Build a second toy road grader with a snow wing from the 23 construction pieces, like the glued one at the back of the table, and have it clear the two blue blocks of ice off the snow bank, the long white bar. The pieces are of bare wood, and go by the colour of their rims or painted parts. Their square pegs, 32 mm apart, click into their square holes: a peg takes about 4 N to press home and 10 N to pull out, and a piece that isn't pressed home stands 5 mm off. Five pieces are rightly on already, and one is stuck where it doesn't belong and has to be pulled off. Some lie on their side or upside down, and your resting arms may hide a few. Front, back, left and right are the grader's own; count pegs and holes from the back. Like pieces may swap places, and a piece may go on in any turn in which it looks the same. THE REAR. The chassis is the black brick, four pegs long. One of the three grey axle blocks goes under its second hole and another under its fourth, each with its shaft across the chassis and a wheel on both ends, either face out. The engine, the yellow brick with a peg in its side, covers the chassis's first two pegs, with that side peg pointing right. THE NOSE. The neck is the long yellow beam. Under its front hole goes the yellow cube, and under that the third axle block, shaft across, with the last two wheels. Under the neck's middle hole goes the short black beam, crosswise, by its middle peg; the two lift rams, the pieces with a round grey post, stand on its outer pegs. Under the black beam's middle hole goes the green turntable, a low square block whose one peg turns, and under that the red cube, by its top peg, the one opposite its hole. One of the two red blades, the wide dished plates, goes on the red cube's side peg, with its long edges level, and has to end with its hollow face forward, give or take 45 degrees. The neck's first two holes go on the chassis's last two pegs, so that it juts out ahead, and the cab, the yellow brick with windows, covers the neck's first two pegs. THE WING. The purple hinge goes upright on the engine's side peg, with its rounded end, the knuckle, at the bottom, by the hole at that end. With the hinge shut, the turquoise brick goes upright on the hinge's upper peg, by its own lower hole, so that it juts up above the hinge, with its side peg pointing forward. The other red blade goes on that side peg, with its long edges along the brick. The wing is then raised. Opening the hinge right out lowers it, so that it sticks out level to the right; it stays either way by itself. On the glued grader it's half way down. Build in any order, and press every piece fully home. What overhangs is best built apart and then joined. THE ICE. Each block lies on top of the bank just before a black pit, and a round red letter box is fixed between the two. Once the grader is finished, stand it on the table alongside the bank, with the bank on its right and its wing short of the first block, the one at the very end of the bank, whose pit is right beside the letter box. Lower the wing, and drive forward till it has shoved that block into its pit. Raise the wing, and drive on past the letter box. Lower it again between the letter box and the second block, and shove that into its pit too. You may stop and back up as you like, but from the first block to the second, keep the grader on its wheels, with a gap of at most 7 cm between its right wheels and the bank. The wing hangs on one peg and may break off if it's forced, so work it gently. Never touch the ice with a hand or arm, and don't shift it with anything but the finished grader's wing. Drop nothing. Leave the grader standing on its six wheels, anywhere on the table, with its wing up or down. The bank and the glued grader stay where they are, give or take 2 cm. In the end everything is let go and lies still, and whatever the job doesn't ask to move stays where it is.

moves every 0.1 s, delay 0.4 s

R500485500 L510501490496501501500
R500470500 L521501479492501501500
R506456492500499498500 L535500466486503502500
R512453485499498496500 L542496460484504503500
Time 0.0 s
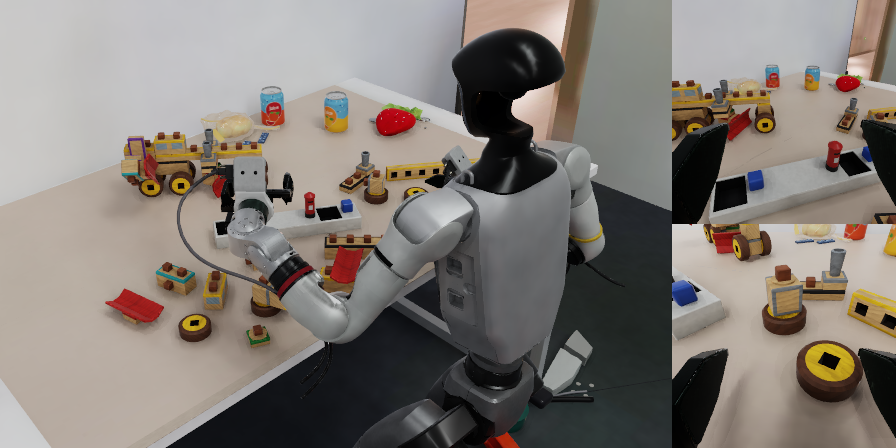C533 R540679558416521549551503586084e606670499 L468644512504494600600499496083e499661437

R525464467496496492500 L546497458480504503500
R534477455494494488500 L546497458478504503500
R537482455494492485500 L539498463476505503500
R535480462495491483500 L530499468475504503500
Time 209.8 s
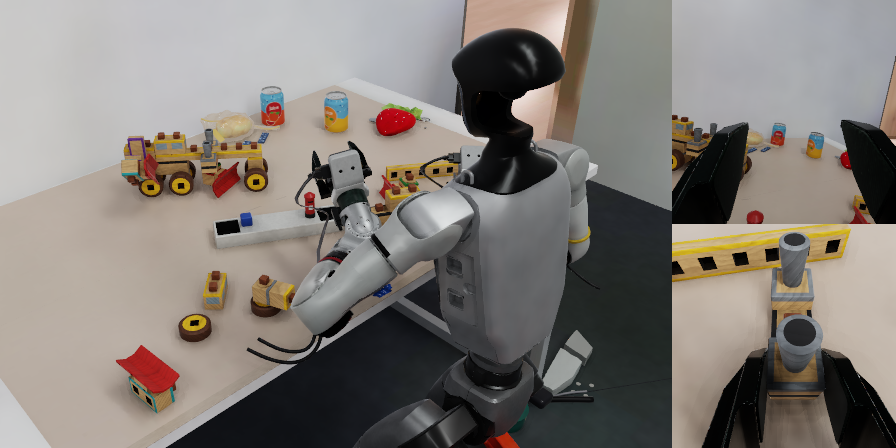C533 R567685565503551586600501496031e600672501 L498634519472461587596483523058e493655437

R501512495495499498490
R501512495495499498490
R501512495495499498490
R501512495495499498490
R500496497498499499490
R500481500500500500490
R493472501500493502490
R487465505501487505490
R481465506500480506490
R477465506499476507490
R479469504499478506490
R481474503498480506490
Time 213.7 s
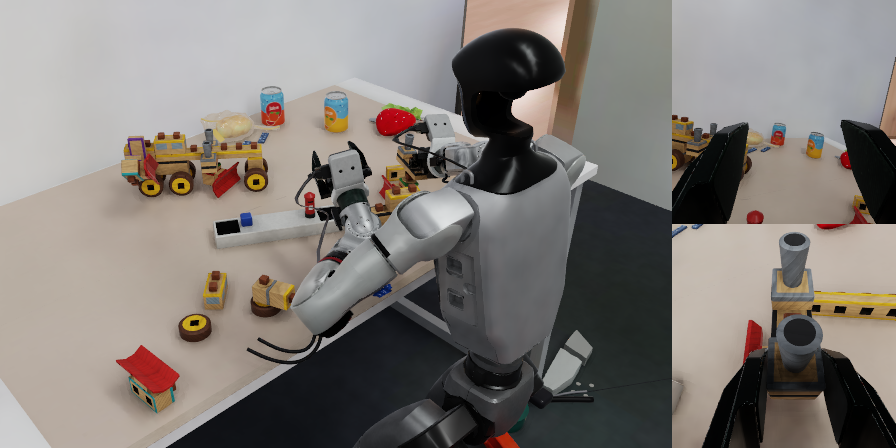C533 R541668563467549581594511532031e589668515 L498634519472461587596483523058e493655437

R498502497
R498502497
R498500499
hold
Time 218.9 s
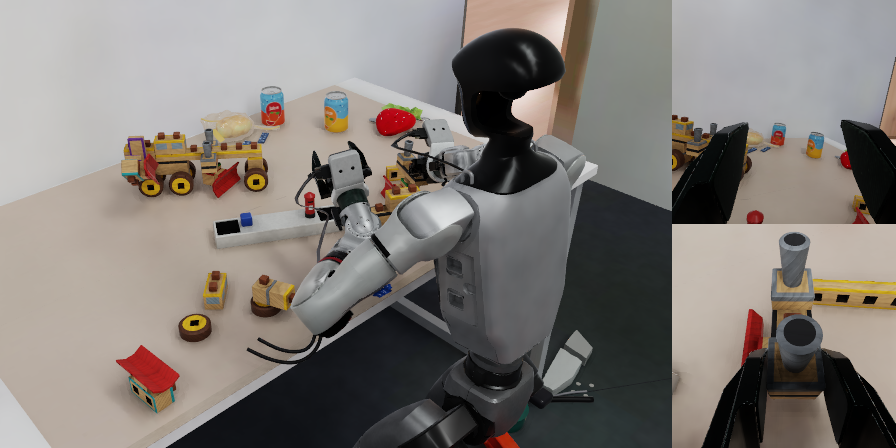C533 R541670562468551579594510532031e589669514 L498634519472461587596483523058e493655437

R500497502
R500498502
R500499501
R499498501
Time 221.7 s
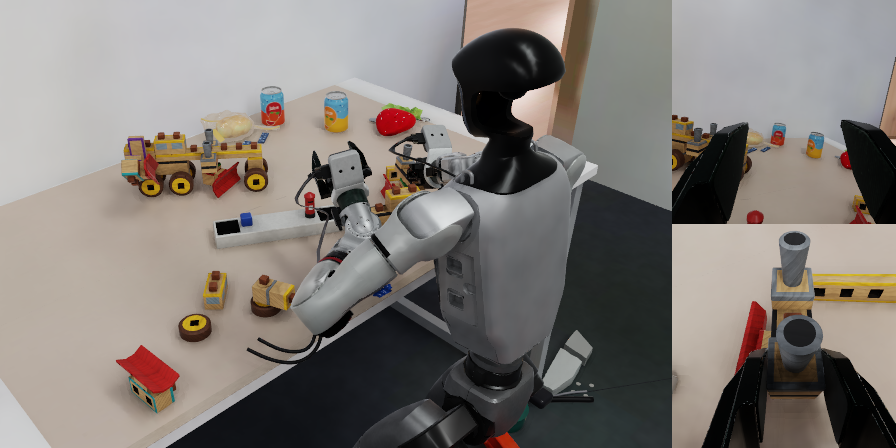C533 R540673562468550580595511530031e588670511 L498634519472461587596483523058e493655437

R503512496496499496490
R501512495496498497490
R501512495496498497490
R502512496496499497490
R502504499499500499516
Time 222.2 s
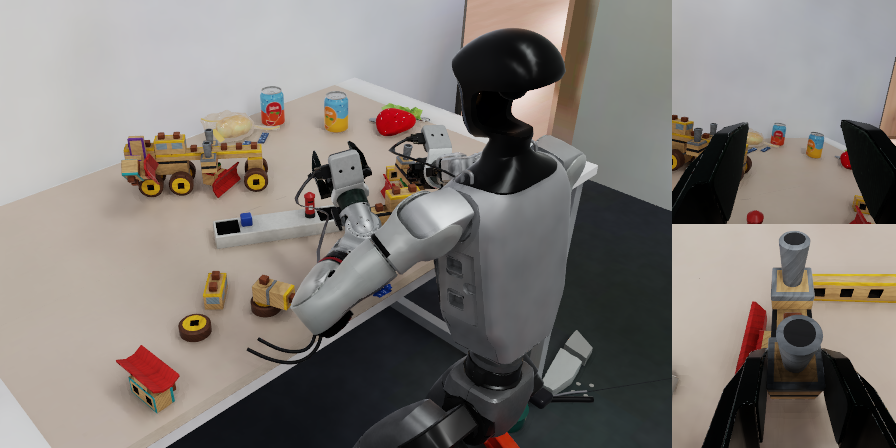C533 R540673562468550581595511530031e588671510 L498634519472461587596483523058e493655437

R501497502501500501516
R501494502502501501512
R500492502502501502500
R501495502
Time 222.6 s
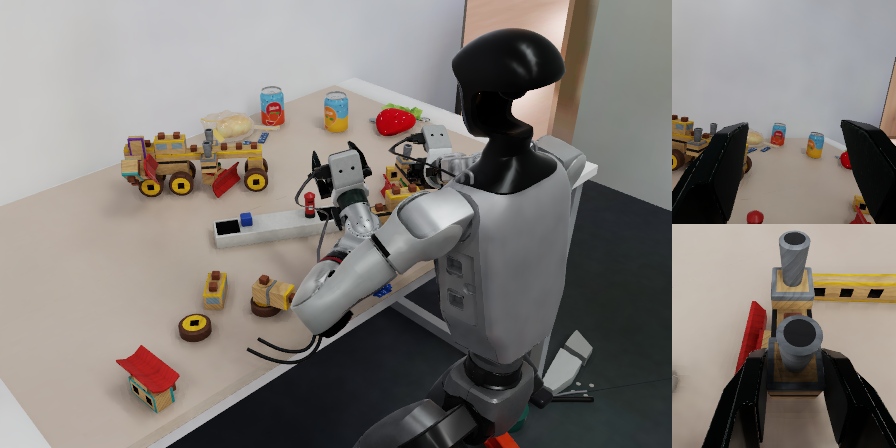C533 R540673562469551580595511530033e588670511 L498634519472461587596483523058e493655437

R501497501
R500497501
R501497501
R501497501
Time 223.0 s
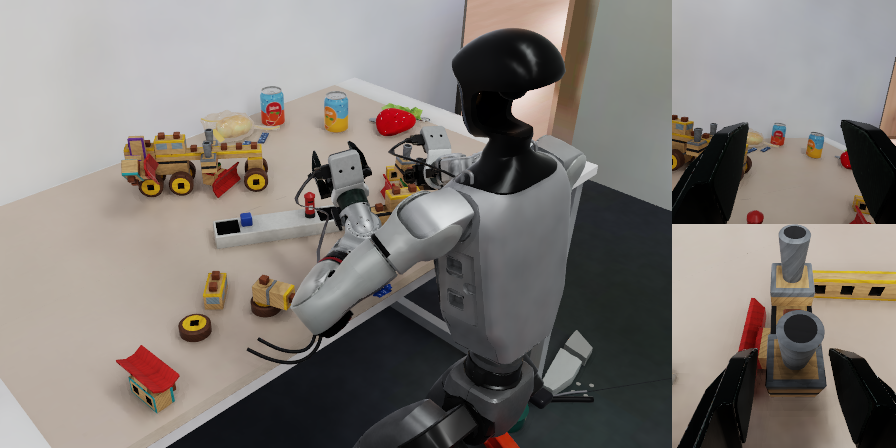C533 R540673562469551580595510531046e588671511 L498634519472461587596483523058e493655437

R500498501
hold
hold
hold
Re511494509
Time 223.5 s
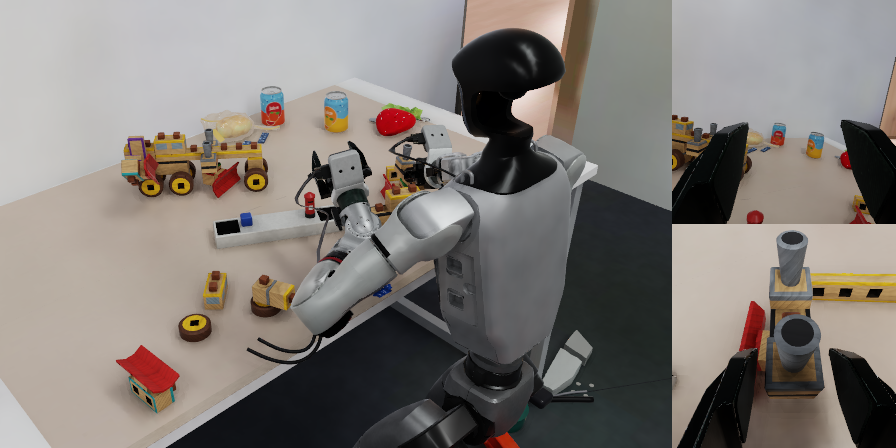C533 R540673562469550581595511530046e589670511 L498634519472461587596483523058e493655437

Re521487518
R498503498e525480524
R497504497e522477524
R500503499e522472526
R503503500e520468527
R505504501e516471522
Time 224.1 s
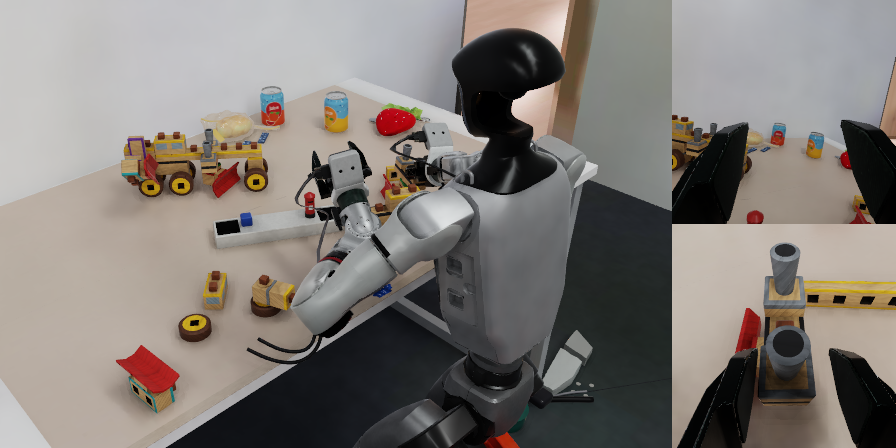C533 R540672563469549582595510530046e592668515 L498634519472461587596483523058e493655437

R506505501
R507503503
R507500504
R505499504
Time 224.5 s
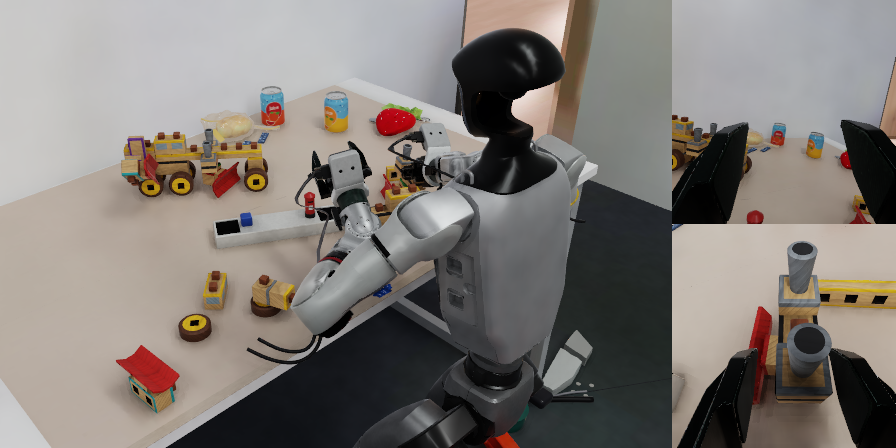C533 R539672562467549581594512532046e598661522 L498634519472461587596483523058e493655437

R502499502
R501500501
hold
hold
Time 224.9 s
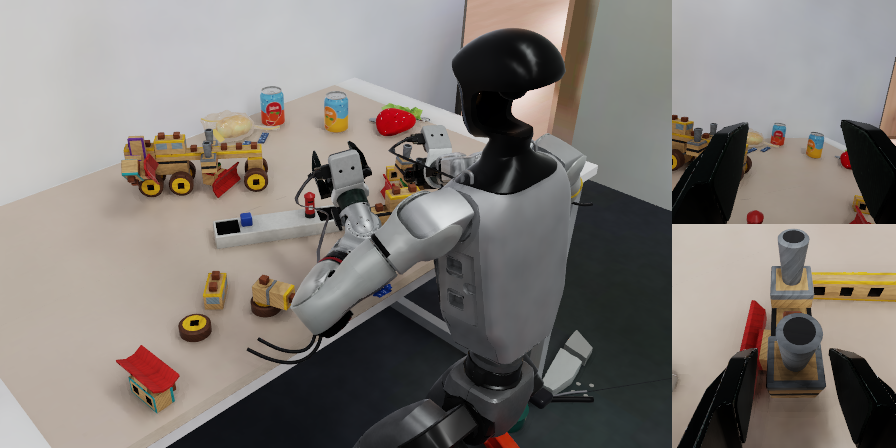C533 R540673562469550580595511530046e599657524 L498634519472461587596483523058e493655437

hold
hold
R503490495500500500537
R504481488500500500538
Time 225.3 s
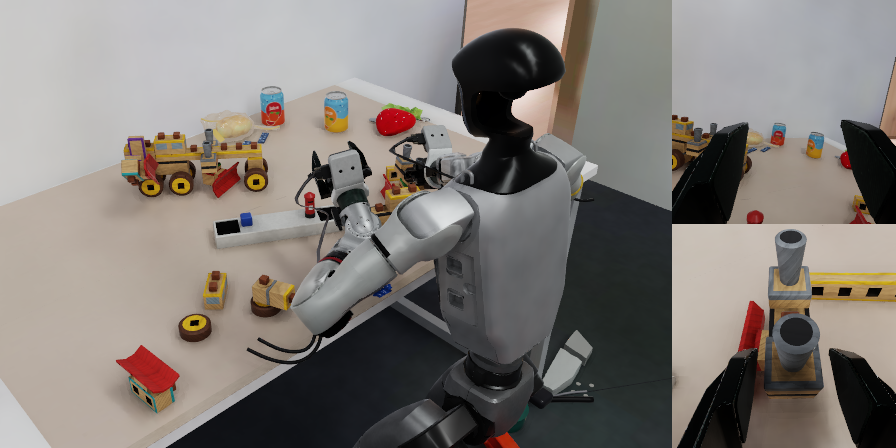C533 R540673562469550581595511530046e600656525 L498634519472461587596483523058e493655437

R505468481500499501524
R507461478500499501506
R511467508501495500500
R515481535499491498500
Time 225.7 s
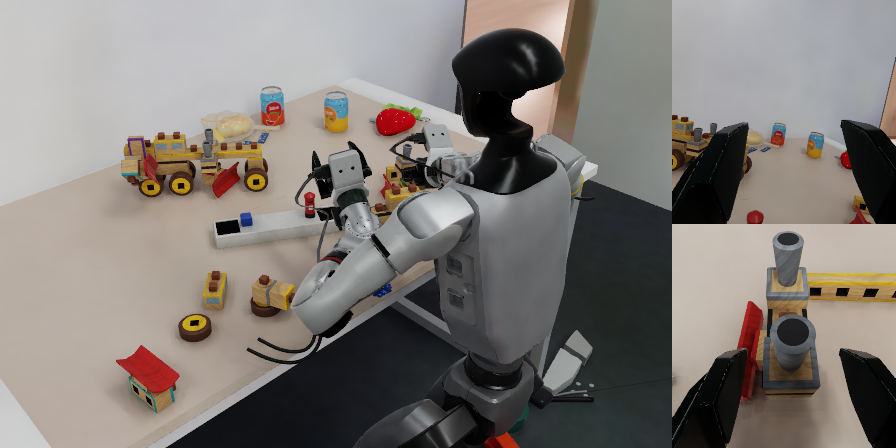C533 R541672561470551581595510529068e600655526 L498634519472461587596483523058e493655437

R517494554497488497500
R517490563499487499500
R522492563500485499500e513480493
R529493564501484499500e505490497
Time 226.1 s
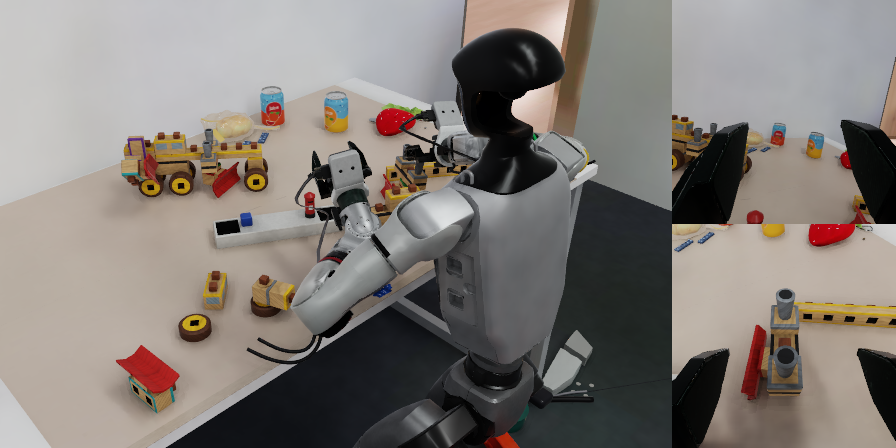C533 R544659561467548582594508533083e604643530 L498634519472461587596483523058e493655437

R543500556503483497500
R554504550504482495500
R551521533504484495500
R544535522503487496500
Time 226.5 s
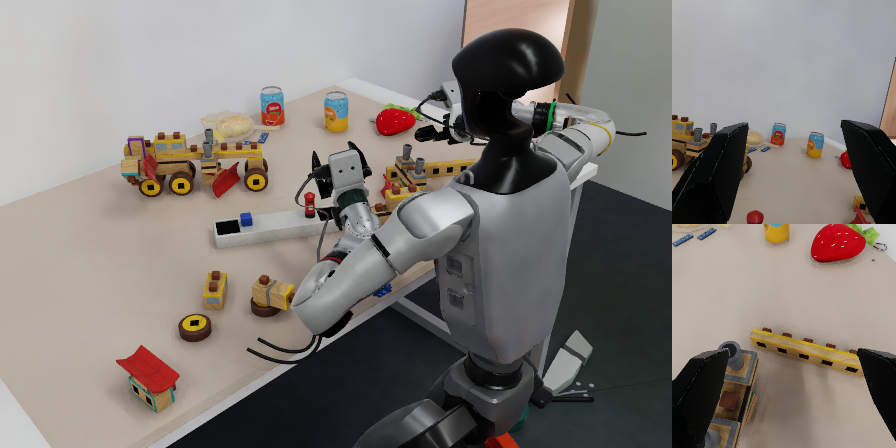C533 R550658581454550573587507549083e612631528 L498634519472461587596483523058e493655437

R528541511502492498500
R518539507502497498500
R509529504
R506520503
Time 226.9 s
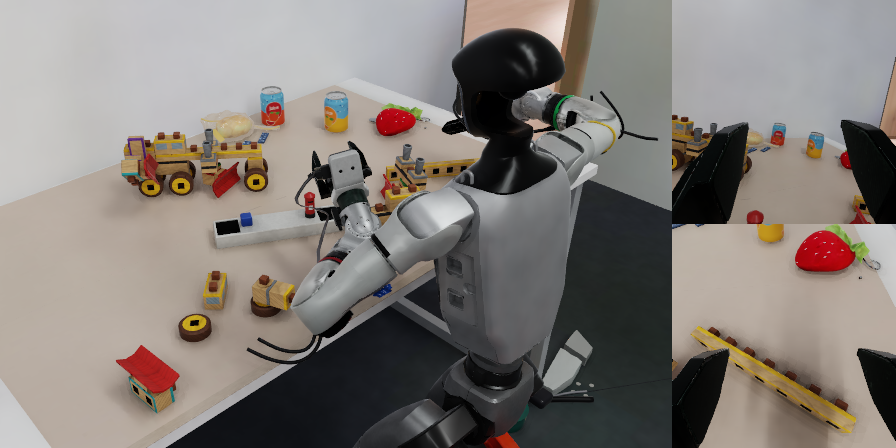C533 R566662596441550564574503567083e613631527 L498634519472461587596483523058e493655437

R505510503
R504503503
R503499502
R503499501
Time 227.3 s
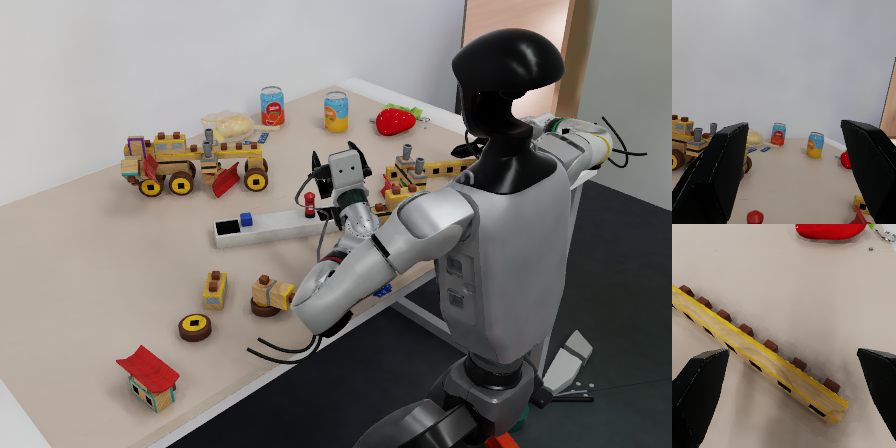C533 R570676597438550561570501571083e612638528 L498634519472461587596483523058e493655437

R503499501
R504499502
R503499502
R502499501
